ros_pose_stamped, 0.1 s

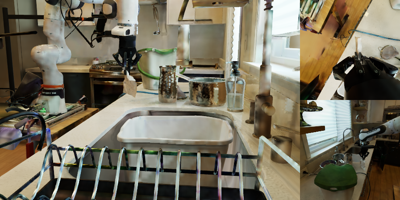R 514 -232 134, -9 16 -98, 84 54 1, 9. Camera 907 -1489 252, -22 96 -19, 98 22 0
pose: {position: {x: 0.5136, y: -0.2315, z: 0.1340}, orientation: {x: -0.477, y: -0.874, z: -0.047, w: 0.077}}
gripper: {position: 0.0089}

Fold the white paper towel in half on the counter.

pose: {position: {x: 0.5118, y: -0.2287, z: 0.1303}, orientation: {x: -0.472, y: -0.881, z: -0.012, w: 0.018}}
gripper: {position: 0.0000}
